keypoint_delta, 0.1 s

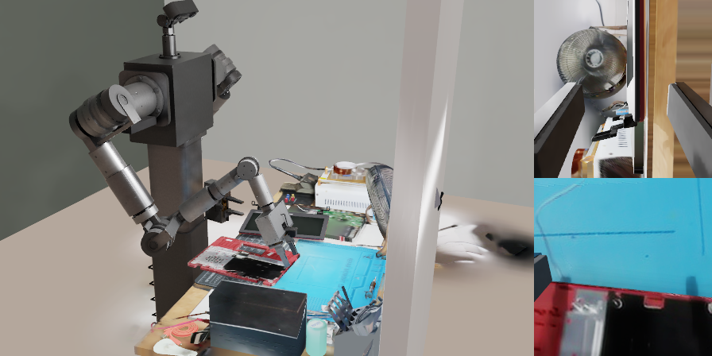R 69 820 1559, 40 90 -19, -32 -6 -95, 80. L -99 845 1991, 81 -1 -59, 0 100 0, 39. Camera 874, 0 34 94, 100 0 0

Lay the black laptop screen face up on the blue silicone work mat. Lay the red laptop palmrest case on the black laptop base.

R457509498521490495548466482 L500500500500496500500505500
